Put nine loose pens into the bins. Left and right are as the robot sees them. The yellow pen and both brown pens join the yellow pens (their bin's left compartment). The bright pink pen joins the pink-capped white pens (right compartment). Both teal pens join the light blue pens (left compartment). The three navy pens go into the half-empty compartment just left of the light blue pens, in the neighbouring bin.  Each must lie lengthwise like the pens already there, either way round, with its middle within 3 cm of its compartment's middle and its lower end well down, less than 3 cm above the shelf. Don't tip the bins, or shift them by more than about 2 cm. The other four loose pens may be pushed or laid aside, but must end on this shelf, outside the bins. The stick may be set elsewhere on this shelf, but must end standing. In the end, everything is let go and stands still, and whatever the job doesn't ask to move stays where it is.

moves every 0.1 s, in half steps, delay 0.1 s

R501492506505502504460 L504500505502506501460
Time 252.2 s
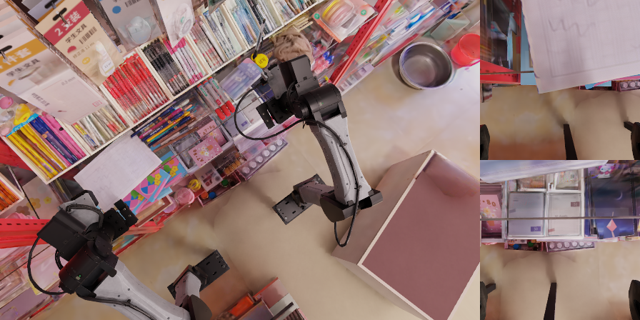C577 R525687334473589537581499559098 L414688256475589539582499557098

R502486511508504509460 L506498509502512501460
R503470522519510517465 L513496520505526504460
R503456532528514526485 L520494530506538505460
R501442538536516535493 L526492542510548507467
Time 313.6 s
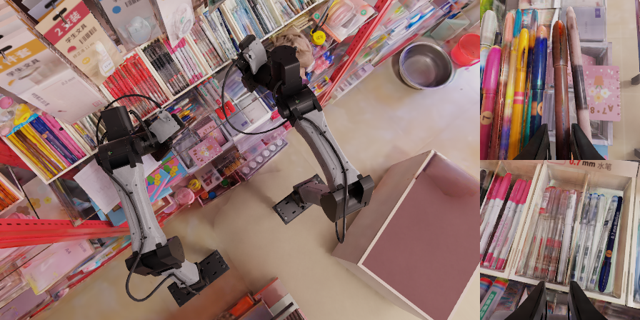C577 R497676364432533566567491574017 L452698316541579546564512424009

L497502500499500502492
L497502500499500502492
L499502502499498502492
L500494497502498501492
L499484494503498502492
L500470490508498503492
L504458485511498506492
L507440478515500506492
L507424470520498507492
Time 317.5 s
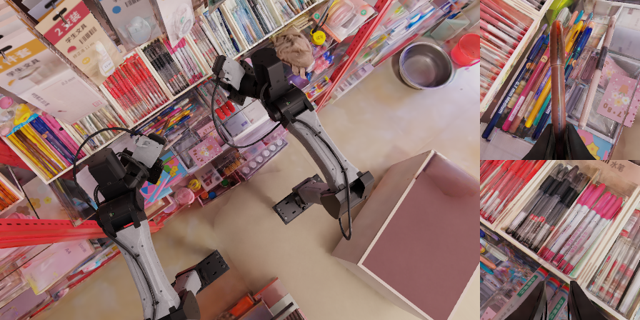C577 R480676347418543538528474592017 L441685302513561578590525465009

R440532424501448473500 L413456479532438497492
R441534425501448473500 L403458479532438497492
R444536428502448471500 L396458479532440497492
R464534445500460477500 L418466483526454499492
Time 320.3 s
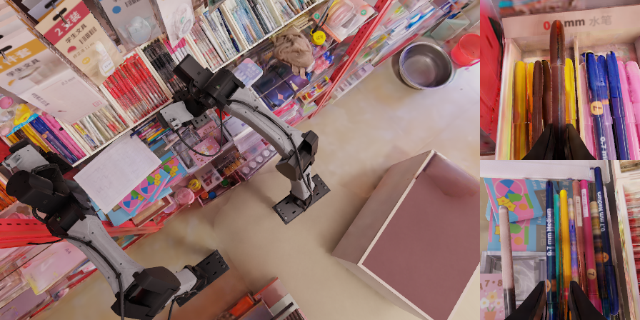C577 R453694321435574480444472578017 L366679301441531574580508560009

R499498494 L482508497502492504492
R500496497 L484512495500492503492
L485512496500492503492
L485516496500492503492
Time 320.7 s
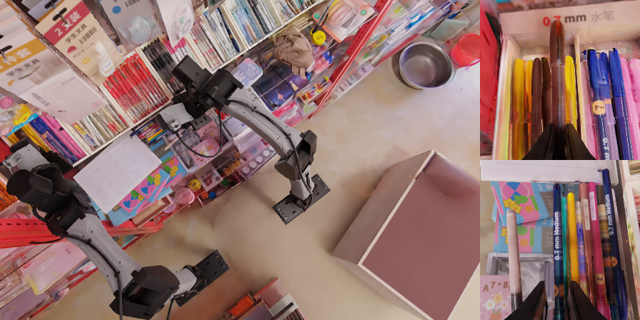C577 R453693320436574479443473578017 L366681301441532574580508560009

L485520496499492502492
L485516496499492504492
L486508495499492504492
L486504495501492506492
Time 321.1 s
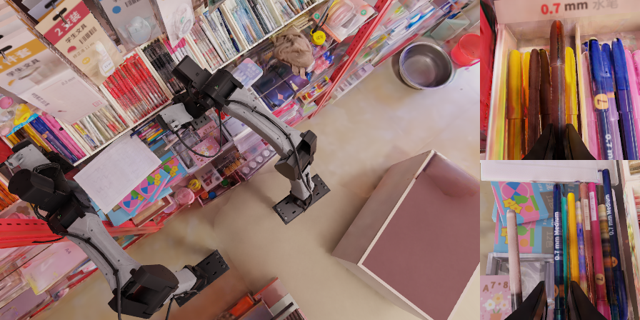C577 R453693320436574479443473578017 L365683302442533574580508560009

L486500492501492506492
L488500493501492506492
L488500493501492506492
L489500494500492503492
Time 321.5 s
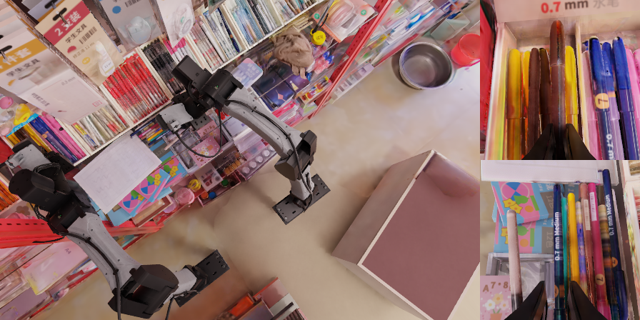C577 R453693320436574479443473578017 L365684302441533574579508560009

L491498496500494503492
L494498498
hold
hold
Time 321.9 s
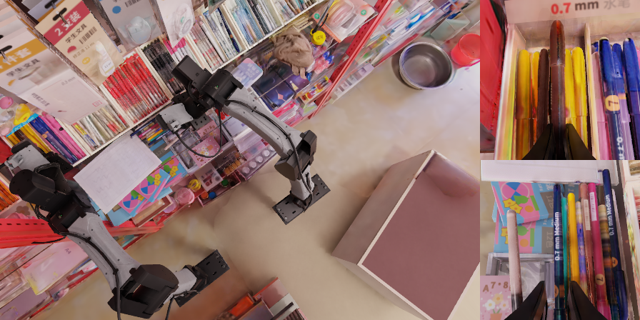C577 R453693320436574479443473578017 L364683301438531572577509563009

hold
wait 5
R498508503 L503500500500500500514
R496516502497500498500 L501500498500500500509
R495524504496500495500 L501500498500500500507
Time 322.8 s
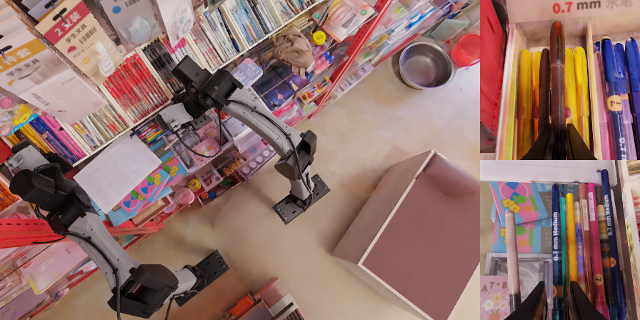C577 R453693320435573480443471577017 L363684301438532572577509563020

R495532504495500494500
R495534504493500492500
R496530505495500494500
R499524502495500494500 L512474491500502500500
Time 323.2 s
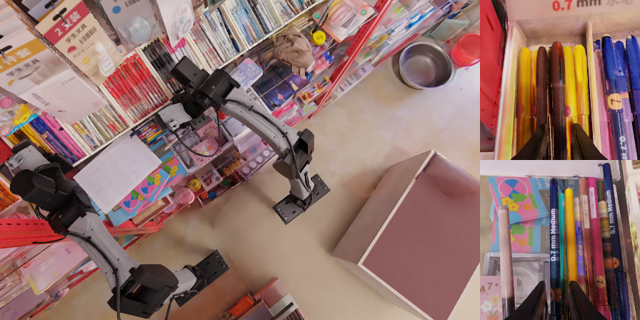C577 R452696321437575479443474578017 L363684301438532572577509563018

R499518502496500495500 L522452481500504500500
R500514500 L550452468496510502500
R502510501 L575452454495518504500
R503510500 L590454445494522508500
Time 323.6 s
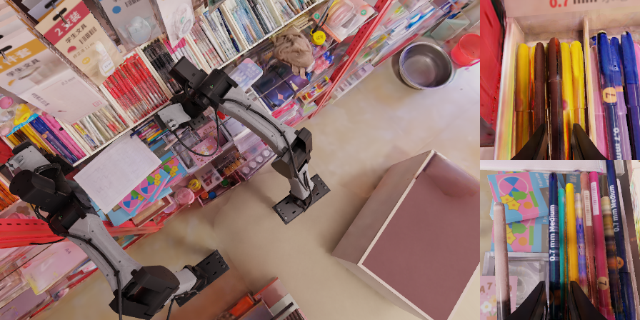C577 R451697321437575478443475578017 L368681298440534573579510561018

R501510498 L573472457494520505500
R501510498 L563490467492520504500
R503510500 L555504474490520500500
R501510498 L555510471488518499500
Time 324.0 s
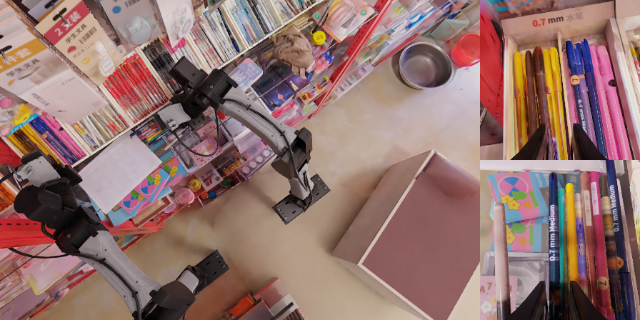C577 R451697321437575478443475578017 L377678292445533577583513553018

R501510498 L552498472492516501500
R501510498 L549490475496514502500
R503510500 L541490479496512502500
R503510500 L529494485497510500500
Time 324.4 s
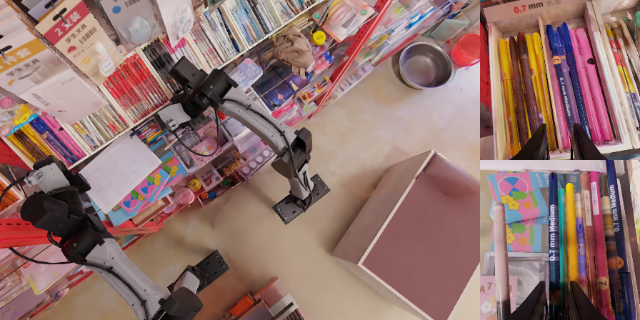C577 R451697321437575478443475578017 L383677289450535579586515548018

R503510500 L524496485497508500500
R501510498 L524498485497508500500
R503508500 L528496483497508500500
R501508498 L531492483497508500500
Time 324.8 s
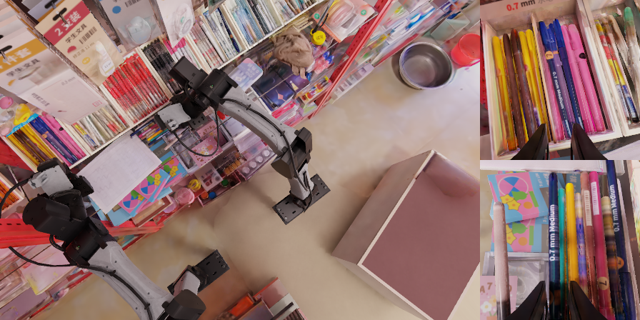C577 R451698321437575478443475578017 L385678288452536580587516546018

R501508498 L529490482497508500500
R501508498 L524492485497506500500
R503508500 L518496489
R503508500 L513498492
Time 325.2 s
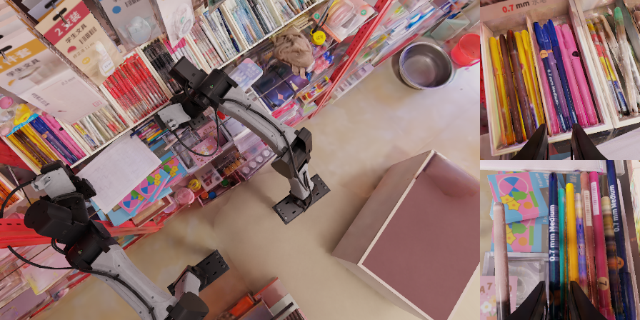C577 R451698321437575478443475578017 L387677287453536580588516544018

R503508500 L513498492
R503508500 L513496492
R503508500 L513496492
R503508500 L510494493
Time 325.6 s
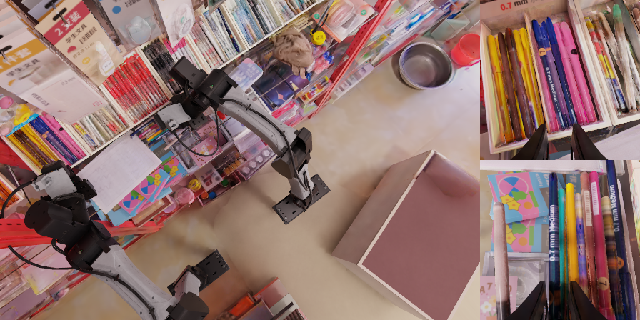C577 R451698321437575478443475578017 L388677287453537580588516544018

R503508500 L506496495
R503508500
R503508500
R503508500
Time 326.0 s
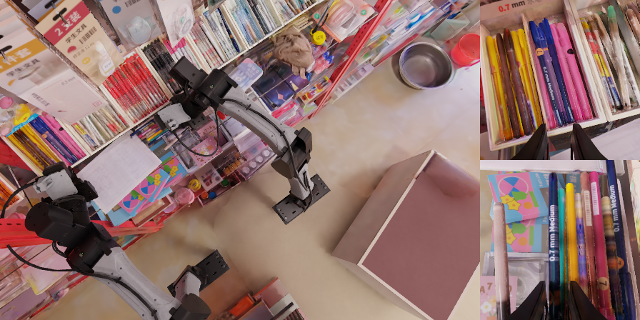C577 R451698321437575478443475578017 L389677286454537581589516543018

R503508500
R503508500
R503508500497500498483
R503508500497500498483
R503508500498500496494
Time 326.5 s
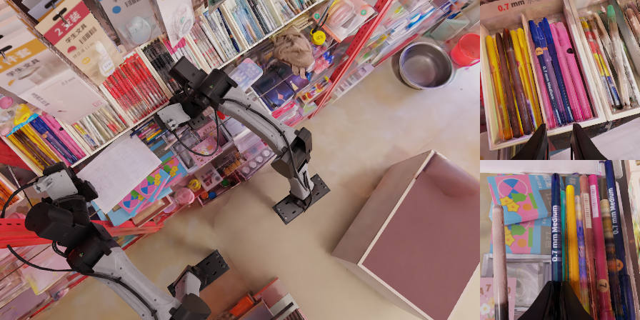C577 R451697321437574477442475578007 L389677286454537581589516543018

R504508501500500497494
R503508502500500497494
R507496500501500498494
R510486497503500502494
R515472494505500504494
R517458491507500508494
R522444487510500510494
R528428483512500514494
R525430487512500514494
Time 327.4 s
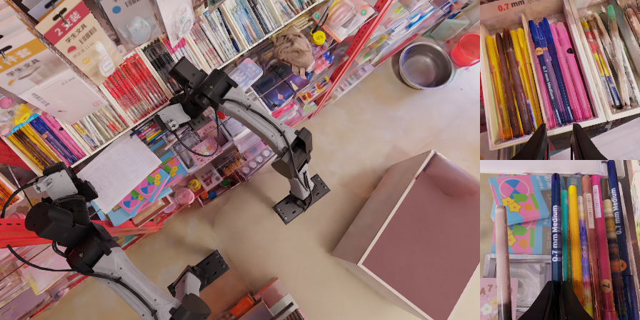C577 R452698320438575477442476578007 L389677286454537581589516543018

R518430489514500515494
R510432493514500518494
R509432494514500518494
R506432495513500520494
